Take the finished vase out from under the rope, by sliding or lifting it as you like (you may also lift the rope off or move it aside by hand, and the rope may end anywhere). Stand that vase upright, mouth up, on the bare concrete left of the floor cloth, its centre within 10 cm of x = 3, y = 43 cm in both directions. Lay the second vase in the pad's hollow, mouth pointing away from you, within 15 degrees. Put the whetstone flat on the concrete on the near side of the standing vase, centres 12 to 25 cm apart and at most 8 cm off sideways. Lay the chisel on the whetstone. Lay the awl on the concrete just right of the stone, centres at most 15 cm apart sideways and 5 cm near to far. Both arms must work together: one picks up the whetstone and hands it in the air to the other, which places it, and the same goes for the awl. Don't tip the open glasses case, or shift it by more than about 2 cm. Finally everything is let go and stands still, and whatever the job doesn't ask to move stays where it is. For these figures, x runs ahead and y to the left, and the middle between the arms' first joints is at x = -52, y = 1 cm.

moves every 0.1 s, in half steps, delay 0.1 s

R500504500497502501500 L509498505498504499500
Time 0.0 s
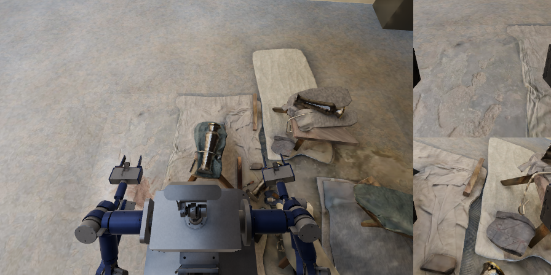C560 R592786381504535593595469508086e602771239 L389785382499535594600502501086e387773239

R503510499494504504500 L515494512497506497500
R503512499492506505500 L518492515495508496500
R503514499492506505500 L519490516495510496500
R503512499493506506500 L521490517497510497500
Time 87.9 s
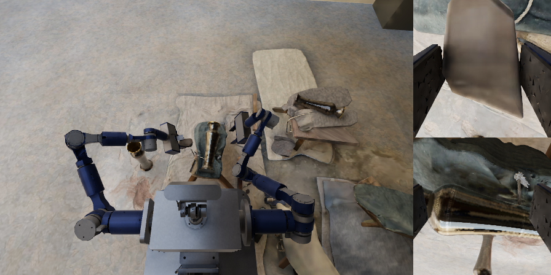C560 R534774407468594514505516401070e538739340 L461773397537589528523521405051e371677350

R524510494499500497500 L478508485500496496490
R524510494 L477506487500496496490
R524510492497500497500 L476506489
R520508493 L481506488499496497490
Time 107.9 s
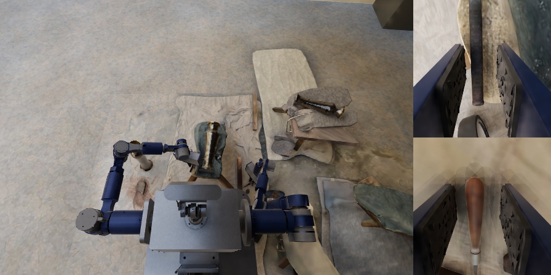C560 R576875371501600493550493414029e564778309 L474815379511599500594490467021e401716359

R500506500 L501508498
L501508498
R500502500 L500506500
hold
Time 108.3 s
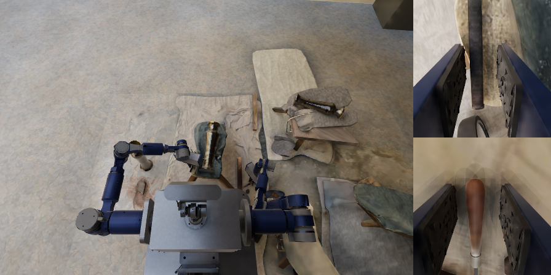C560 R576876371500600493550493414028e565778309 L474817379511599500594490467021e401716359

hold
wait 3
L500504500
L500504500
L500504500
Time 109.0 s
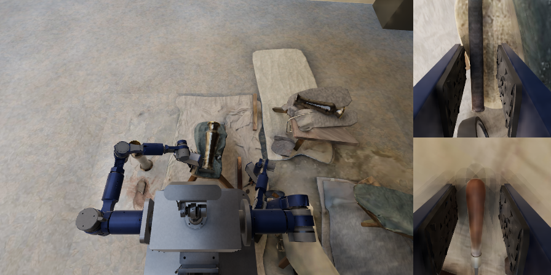C560 R576876371500600493550493414028e565778309 L474817379511599500594490467021e402717359

hold
hold
hold
hold
R502500501502500501472 L500500500498500499479
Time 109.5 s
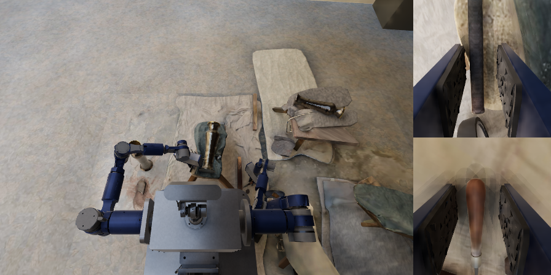C560 R576876371500600493550493414028e565778309 L474818379511599500594490467021e402717359

R502500501502500501472 L500500500500500500479
R500502500500500500490 L500500500500500500491
R500500500500500500490 L499500502500500500491
R500500500500500500490 L500500500500500500491
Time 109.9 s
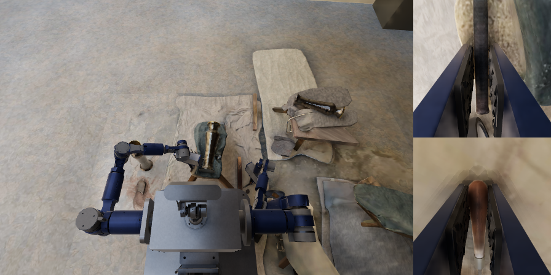C560 R576876371500600493550494413011e565778309 L474818379511599500594490467010e402717359

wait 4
R500488500 L498492499
R500476500 L498484499
R501482503 L500488500
R499484502 L497488501
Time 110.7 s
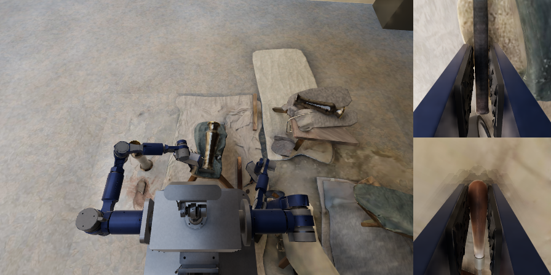C560 R576873372500600494549494413011e564778308 L474816379510599500594490466010e401716359

R499476502 L494486500
R499474504 L494484500
R497474503500502500490 L496482500
R499474504 L496482500
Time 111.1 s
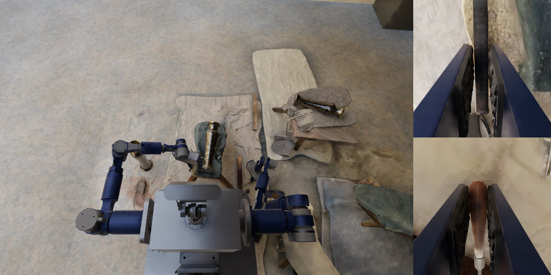C560 R576868372500600494549495413011e563778308 L472813378510599500594490466010e400714359

R499478504 L496486500
R499478504503502499490 L492490499
R497476507 L488490498
R497474507 L486490497500498500491
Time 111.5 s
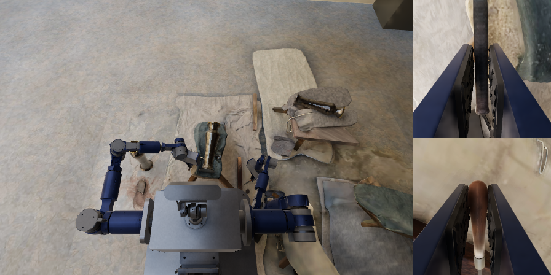C560 R575863373500600495548495412011e562778308 L471810378510599500594490466010e397713359

R497474507502502501490 L486490497
R496474509 L486490499
R497474507503502499490 L486488499
R497474507 L486488497499498502491
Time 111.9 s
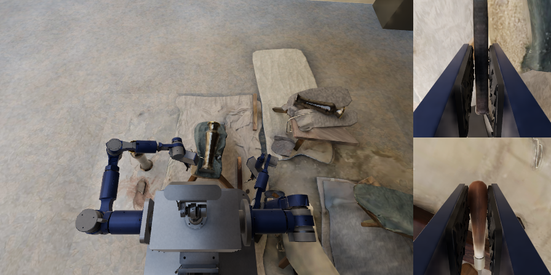C560 R575857375500600496547496412011e561778308 L468808377510599500594490467010e394711359

R497478507 L490492498
R497478507502502501490 L486494497
R498476512503504499490 L481496495
R497476514 L479496494500498500491
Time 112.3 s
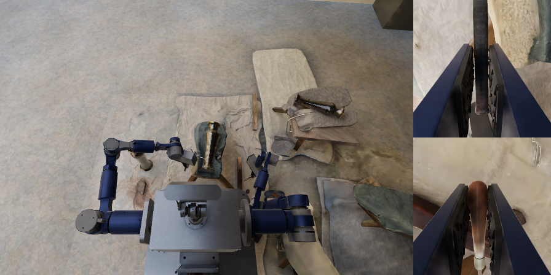C560 R574852376501600497545497411011e560777309 L465807376509600499594491468010e391710359

R495474513503502499490 L478496496
R496474511 L480496497
R496476511503504499490 L481496495502498501491
R496476511 L479496494
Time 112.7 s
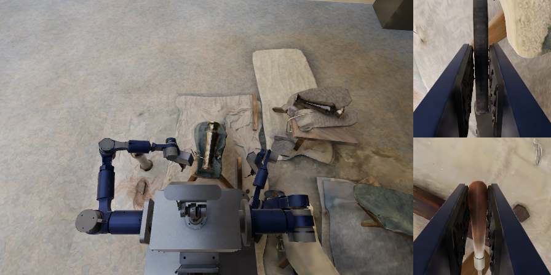C560 R573847379502600499544498410011e558776311 L460806375509600500595491469010e387709359

R496476509502502501490 L478498496
R498476512503502499490 L480498497499498502491
R496476511503502499490 L479498494
R495476513503502499490 L479498494
